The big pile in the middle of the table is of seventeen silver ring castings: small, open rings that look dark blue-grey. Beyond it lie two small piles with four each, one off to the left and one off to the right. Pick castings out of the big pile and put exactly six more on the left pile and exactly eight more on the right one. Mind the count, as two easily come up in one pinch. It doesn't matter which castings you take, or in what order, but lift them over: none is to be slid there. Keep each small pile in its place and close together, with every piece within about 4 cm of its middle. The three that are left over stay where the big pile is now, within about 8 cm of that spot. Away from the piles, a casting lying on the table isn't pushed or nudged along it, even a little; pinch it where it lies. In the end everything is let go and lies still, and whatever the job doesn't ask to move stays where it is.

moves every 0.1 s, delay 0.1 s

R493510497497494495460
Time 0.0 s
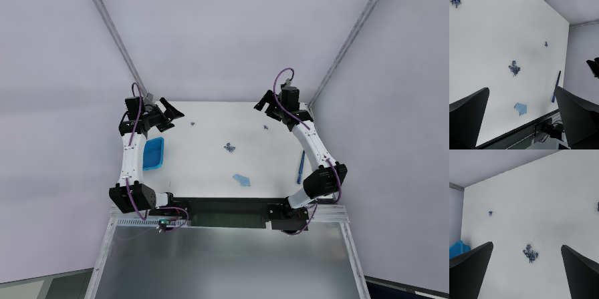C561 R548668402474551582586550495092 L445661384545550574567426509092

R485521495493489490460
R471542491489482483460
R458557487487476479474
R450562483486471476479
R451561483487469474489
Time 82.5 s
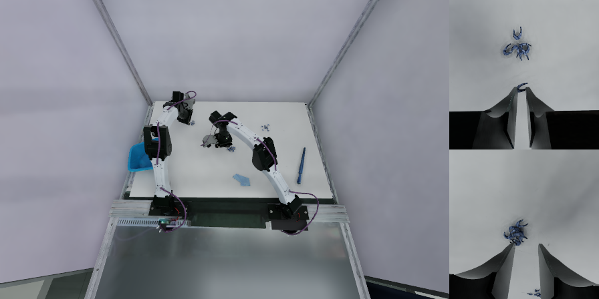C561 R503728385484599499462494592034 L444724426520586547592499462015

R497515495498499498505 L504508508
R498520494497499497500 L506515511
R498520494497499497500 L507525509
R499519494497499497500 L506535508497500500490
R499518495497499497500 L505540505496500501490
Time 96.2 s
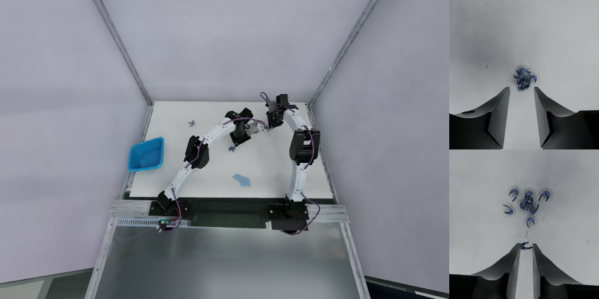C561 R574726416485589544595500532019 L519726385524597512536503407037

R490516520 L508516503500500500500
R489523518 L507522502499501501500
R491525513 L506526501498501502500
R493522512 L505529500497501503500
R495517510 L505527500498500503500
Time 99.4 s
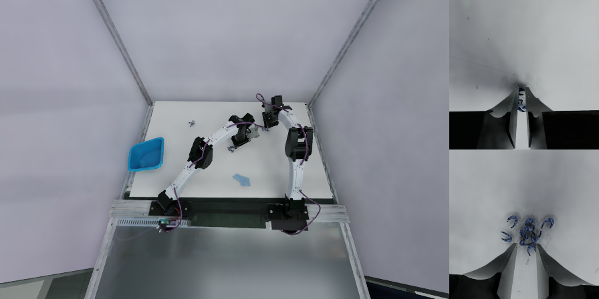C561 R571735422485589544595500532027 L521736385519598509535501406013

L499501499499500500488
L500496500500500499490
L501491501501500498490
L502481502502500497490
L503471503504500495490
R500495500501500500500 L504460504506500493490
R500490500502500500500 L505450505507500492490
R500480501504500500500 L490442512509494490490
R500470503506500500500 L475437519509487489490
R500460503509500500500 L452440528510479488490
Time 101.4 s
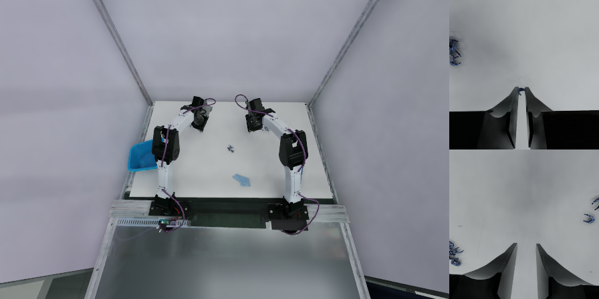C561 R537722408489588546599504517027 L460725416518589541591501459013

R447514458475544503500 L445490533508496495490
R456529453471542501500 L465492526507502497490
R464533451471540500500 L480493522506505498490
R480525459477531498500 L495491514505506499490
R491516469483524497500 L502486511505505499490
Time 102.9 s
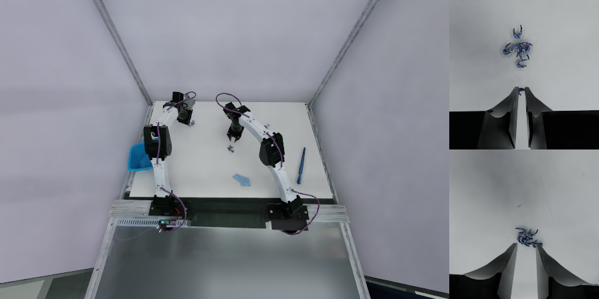C561 R514728392503598518591505460027 L444725426520586547592499462013

R501502499 L500495500
L499495500
R501502501 L500495500
L500495500
L500495500
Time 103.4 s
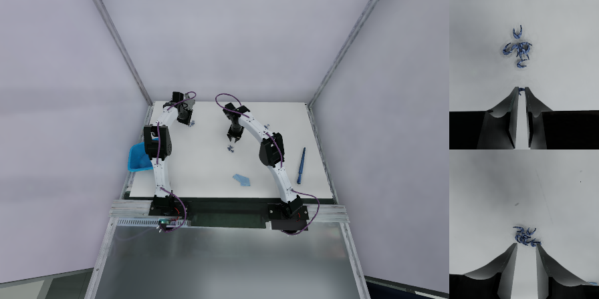C561 R514728392503598517591504460027 L444725426520586547592499462013

L500495500
L500497500
hold
L499502499
L499503499
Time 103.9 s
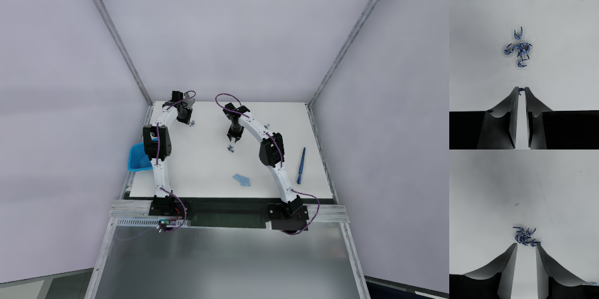C561 R514728392504598517591504460027 L444723426520585548592500462013

L499503499
L500503499
L500503499
L500503499
L500503499
L500503499
L500503499
R495499500502486499512 L500503499
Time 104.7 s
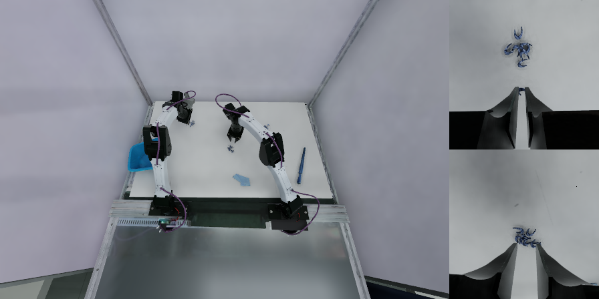C561 R514728392504598518591504460027 L444723426520585548592500462013

R490498500504472498512 L499503499
R483497499506457497510 L499503499
R476496499508446497500 L499503499
R478495499508448498500 L500503499
R482495501507453499500 L500503499
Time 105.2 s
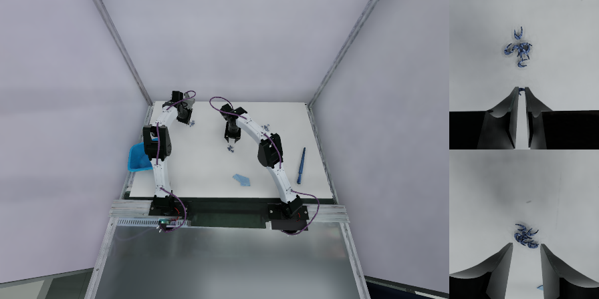C561 R510729391499597523600501500039 L444723426520585548592500462013

R489495503505468500500 L500503499
R494493504503480501500 L500502499
R495491503502488502500
R495491502502493503500
R494491502502495503500
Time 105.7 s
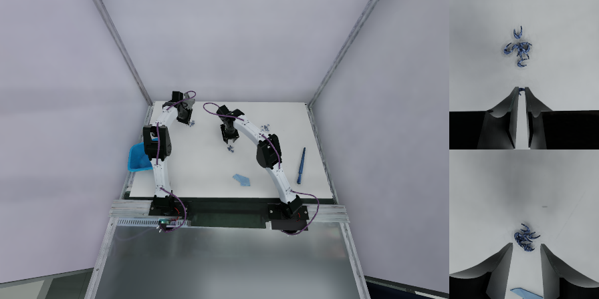C561 R509730391495597524597499525039 L444723426520585548592499462013

R494492502501496503500
R495492501501497503500
R495492501501498503500
R496492502
R497492502
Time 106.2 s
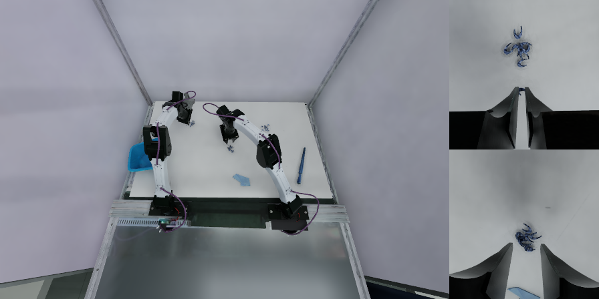C561 R508730391493597523596501528039 L444723426520585548592499462013

R498492503
R498492503
R498492503
R499493503
R500495501
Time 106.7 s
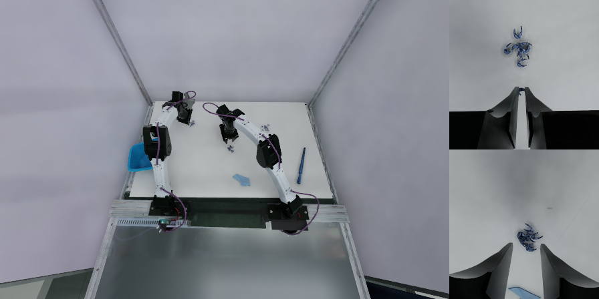C561 R508728392492597524596501529039 L444723426520585548592499462013

R500497501
R500497500
R501497500
R501497500
R500497500
R501498500
R501498500
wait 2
R501502499
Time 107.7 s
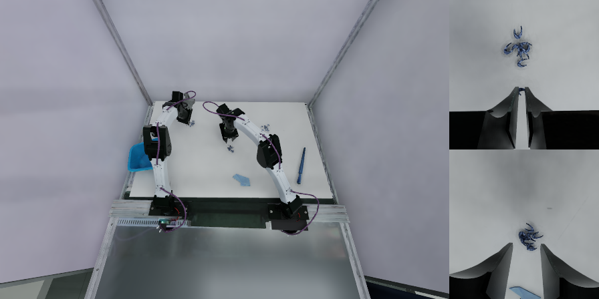C561 R507727392491596525596502529039 L444723426520585548592499462013

R501503499
R501503499
R501508500 L506503509
R500513501498500498500 L512505517
R500520500497500497500 L520509527
R501527499496500496500 L527514533
R502531498495500496500 L528520528
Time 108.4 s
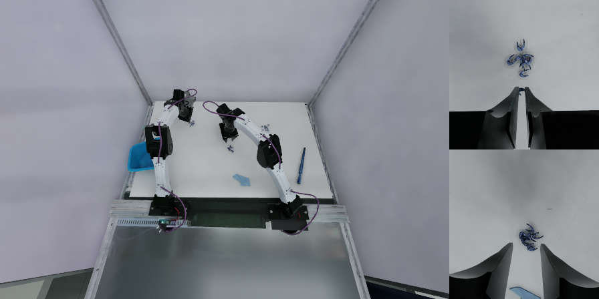C561 R507727392490596525596502529039 L447724433520584551592501462013

R502536497494500495500 L525523522497500500490
R502538497493500495500 L515522512496499500490
R503538496493500494500 L509519507497499501490
R503535497494500495500 L504514503
R502529497495500496500 L503512502
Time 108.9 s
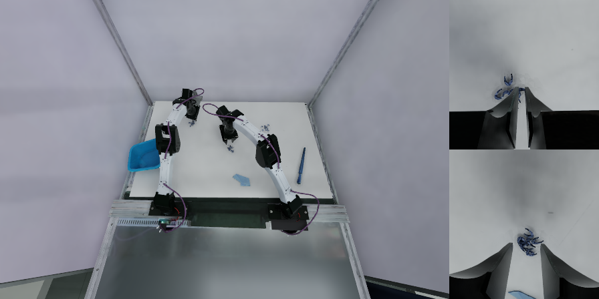C561 R507733392493597522596501529039 L453731439520585549592500462013

R502523498496500496500 L504509502
R502523498496500496500 L504509502
R502524498496500496500 L504509502
R502525497496500496500 L504509502
R503524497496500496500 L504509502
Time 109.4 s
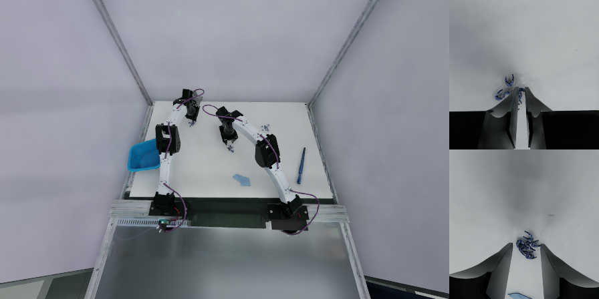C561 R507733392493597522596500529039 L453731439519585549592501462013

R503523497496500496500 L504509501
R502523497496500496500 L504508501
R503523497496500496500 L503505501
R503523497496500496500 L502501502
R502521497496500497500 L500498502
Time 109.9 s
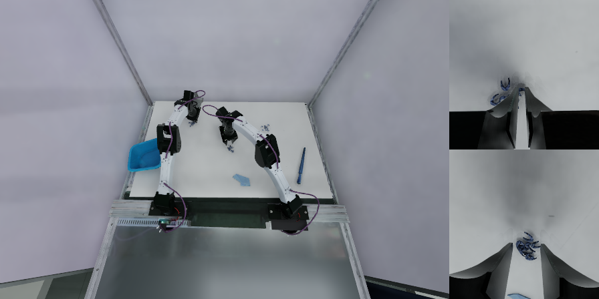C561 R508736391494598520596500529039 L454734439519586547592500462013

R502514498497500498500 L500498502
R500503500 L500498502
L500498502
L500498502
R501501498 L500498502
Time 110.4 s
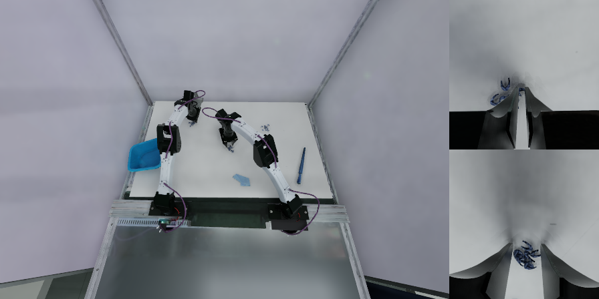C561 R508739391496598519596499529039 L454734439519586547592500462012

R501501498 L500498502
R501502498 L500498502
R501502498 L500498501
R501501498
R501501498
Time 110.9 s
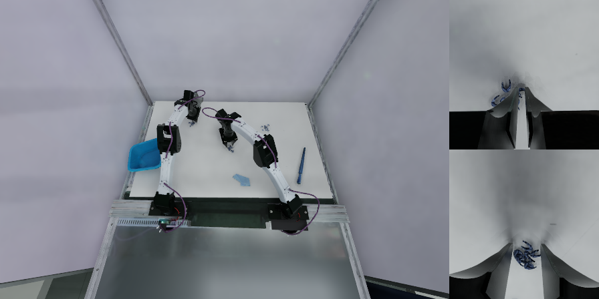C561 R508739391496598519596499529039 L454734440520585548592501462012

R501501498
R501501498
R501501498
R501501499
R501502499
R501501499
R501501499
R501501499
R501501499
R501501499500500499461 L500500499499500500514
R501501499500500499461 L500500499499500500509
R501501499500501500474 L500500499499500500508
R500501499500500500487 L500503498
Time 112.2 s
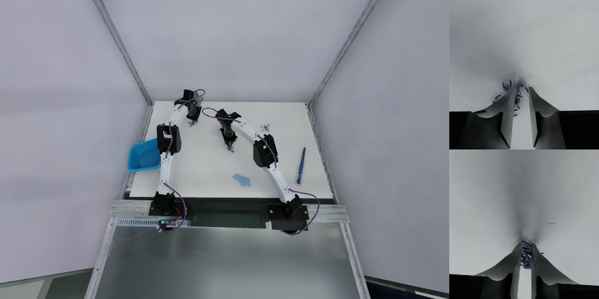C561 R508739391496598518596498529015 L455733440520585549592501462021

R499501499500500500487 L500504497
R500501499500501500487 L500504498
R499496500501501501490 L500498499500500499500
R498491501502500502490 L500492501502500499500
R498481503504500503490 L500482502504500499500
